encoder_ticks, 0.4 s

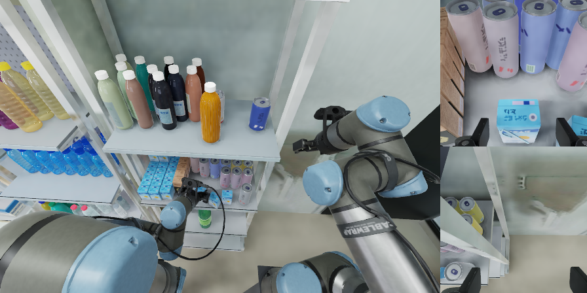R joints -72 -54 -112 -79 84 15, 371 -334 413, 47 1 -88, 2 -100 0, 88. L joints -99 -88 -161 25 88 3, 359 80 107, 71 -16 -69, -22 -98 -1, 70. Camera -72 -26 892, 68 2 -73, 5 -100 2
1225,1438,778,1153,3002,2216,88,922,1048,212,2329,3051,2080,70

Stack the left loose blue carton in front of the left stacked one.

1225,1438,778,1153,3002,2216,88,936,873,194,2566,3035,2084,70
